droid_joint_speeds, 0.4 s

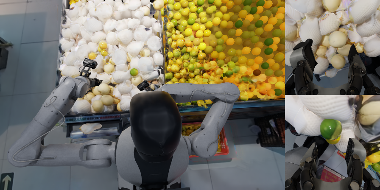R joints 14 -51 -3 -126 14 52 64, 308 -36 131, 18 25 -95, 58 -81 -10, 61. L joints 93 22 -115 -121 -21 13 -58, 421 289 270, 50 -14 -85, -40 -91 -8, 67. Camera 22 31 1172, 29 -2 -96, -9 -100 -1

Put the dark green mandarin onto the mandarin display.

[-0.13, -0.08, -0.09, 0.07, -0.07, -0.01, -0.14, 0.49, 0.00, 0.00, 0.00, 0.00, 0.00, 0.00, 0.00, 0.44]
